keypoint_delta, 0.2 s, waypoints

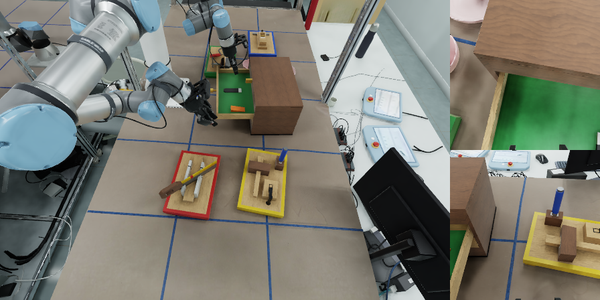R -36 730 662, 62 79 1, 1 0 -100, 37. L 69 818 1126, 27 96 4, 19 -1 -98, 47. Camera 1006, 1 82 57, 100 -1 0

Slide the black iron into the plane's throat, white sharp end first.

R500500500500500496500500505 L469496406493500495516499489
